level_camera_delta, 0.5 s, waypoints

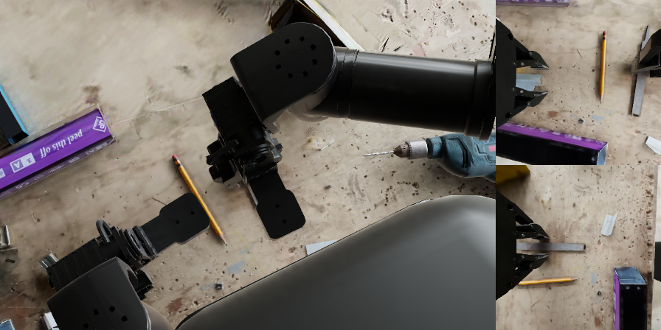R -2 883 159, 4 100 -8, -90 0 -43, 31. L -164 880 21, -1 100 1, 54 2 -84, 46. Camera 898, 0 98 19, 100 0 0

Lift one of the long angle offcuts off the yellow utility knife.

R501500499500500500502 L500504500500500500462
